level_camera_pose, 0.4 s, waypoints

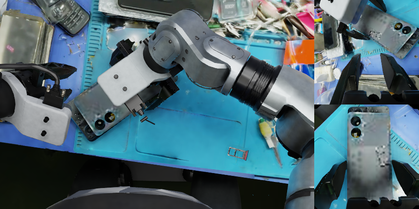R -30 676 42, -43 84 -33, -57 2 82, 74. L -115 600 43, 59 77 23, -29 48 -83, 31. Camera 697, 2 100 2, 100 -2 0
R493669261457584467443502582074 L471650261559577523471548417031

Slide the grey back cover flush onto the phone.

R492669260457584467443503582067 L471650261560577524471548418030
